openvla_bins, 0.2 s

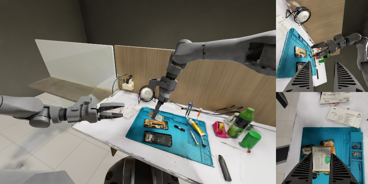R 100 134 675, -28 87 41, 30 -32 90, 58. L -87 95 573, 96 -2 27, 18 -72 -67, 75. Base. Camera 569, 1 -86 -52

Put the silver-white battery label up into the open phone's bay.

133 138 138 140 123 104 103 125 133 133 129 126 134 165 128 128 128
